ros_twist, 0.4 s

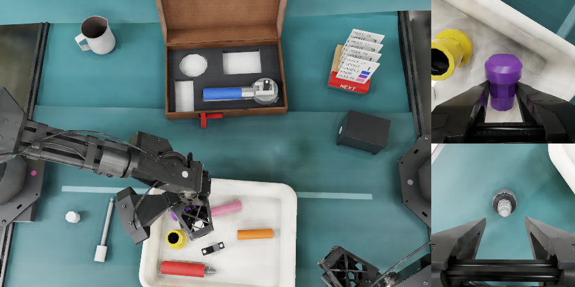R -199 -226 83, -1 1 -100, 72 69 0, 47. L -55 67 22, -7 11 -99, 90 43 -1, 27. Camera -159 -11 792, 30 3 -95, 2 -100 -2

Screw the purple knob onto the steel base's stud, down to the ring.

right_twist: {linear: {x: 0.011, y: 0.093, z: 0.060}, angular: {x: 0.29, y: -0.10, z: -0.05}}
right_gripper: {position: 0.056}
left_twist: {linear: {x: 0.024, y: -0.029, z: 0.084}, angular: {x: -0.12, y: 0.06, z: 0.20}}
left_gripper: {position: 0.000}
